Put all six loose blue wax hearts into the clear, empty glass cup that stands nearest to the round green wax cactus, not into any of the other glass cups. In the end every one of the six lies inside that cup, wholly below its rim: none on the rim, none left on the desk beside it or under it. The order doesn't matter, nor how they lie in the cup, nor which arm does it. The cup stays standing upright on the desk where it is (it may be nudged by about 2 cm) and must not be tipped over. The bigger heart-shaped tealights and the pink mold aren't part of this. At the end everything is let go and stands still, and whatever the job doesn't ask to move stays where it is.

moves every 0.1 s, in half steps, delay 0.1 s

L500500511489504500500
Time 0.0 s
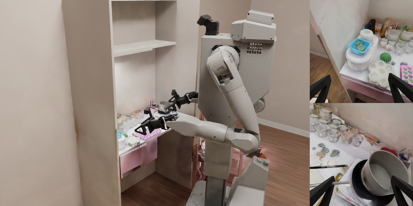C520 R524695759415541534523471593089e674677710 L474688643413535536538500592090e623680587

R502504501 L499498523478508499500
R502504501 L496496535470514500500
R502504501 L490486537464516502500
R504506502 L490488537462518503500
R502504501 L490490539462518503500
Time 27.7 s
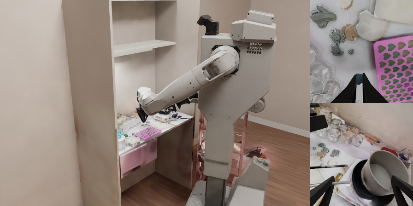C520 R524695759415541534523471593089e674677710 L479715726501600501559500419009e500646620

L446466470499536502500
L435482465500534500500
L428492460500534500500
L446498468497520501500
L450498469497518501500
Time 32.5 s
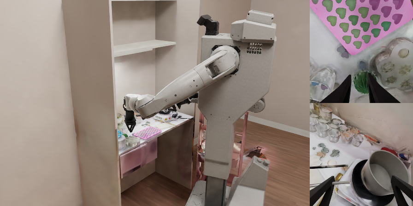C520 R524695759415541534523471593089e674677710 L459718690500600500524500403026e496639590

L496514498
L496510500
L501510503
L500512504
L501510503
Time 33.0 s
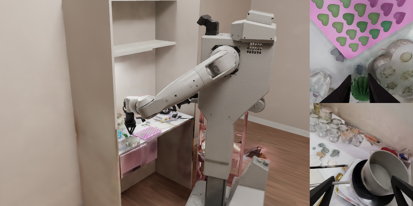C520 R524695759415541534523471593089e674677710 L458721689500600500525500403026e496640590

L502508501
L502504501
hold
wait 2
L500508500
L501516498
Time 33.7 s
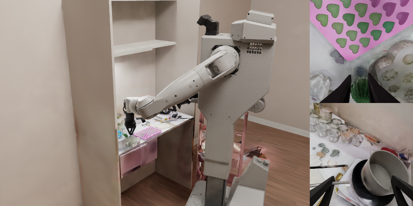C520 R524695759415541534523471593089e674677710 L458723689500600500525500403026e497641591

L502522496
L503524497
L503518499
L502512501
L500506500500498500481
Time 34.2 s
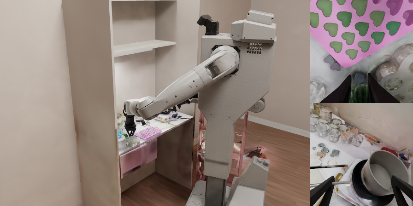C520 R524695759415541534523471593089e674677710 L458727689500600500525500403026e497642592

L500502500500498500481
L500500500500500500492
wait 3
L497494501500500500504
L495486502
L498474506
L500466504
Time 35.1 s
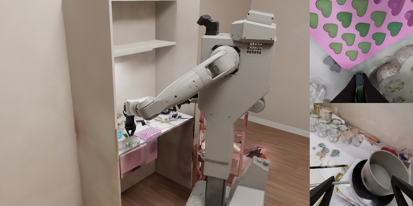C520 R524695759415541534523471593089e674677710 L458727689500600500525500403011e497642592

L495436511500510500500
L491416511502520501500
L472426529502526501500
L462446542502524501500
L462464547499520502500
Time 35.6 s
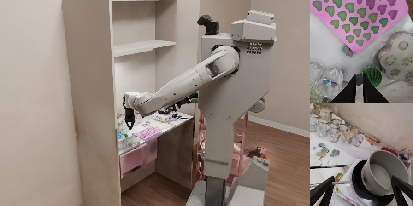C520 R524695759415541534523471593089e674677710 L456713693501600500511500401011e494637593

L484476541500514500500
L489494535500510500500e499504537
L489510526500508500500
L486518518498506499500
L489510519498506499500
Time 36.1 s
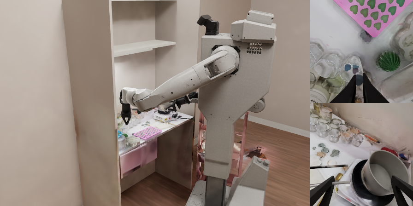C520 R524695759415541534523471593089e674677710 L450710702500600500500500400011e492636603

L491504516
L500506511
L499508506
L497512501
L498514499
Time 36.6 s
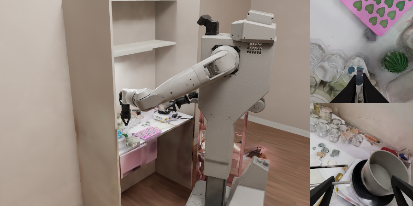C520 R524695759415541534523471593089e674677710 L450713704500600500499500400011e492636606

L499514497
L503510499
L503506499
hold
hold
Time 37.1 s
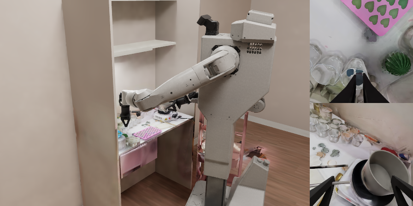C520 R524695759415541534523471593089e674677710 L449715704500600500499500400011e493637607

hold
L497506501
L497514501
L500512500500502500517
L504506500500502500517
L503502499500500500511
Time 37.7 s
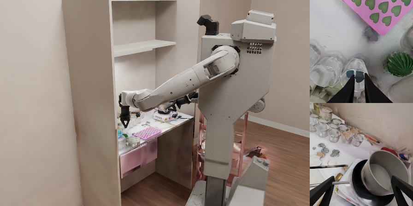C520 R524695759415541534523471593089e674677710 L449716704500600500498500400020e493637608

hold
hold
hold
L503484497
L509470495
L535476485500508500500
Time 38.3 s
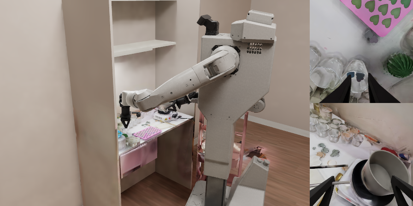C520 R524695759415541534523471593089e674677710 L450716705500600500497500400026e493637607

L546490470500510500500
L543498466498508499500
L527520473
L517534481
L514532489500502500500
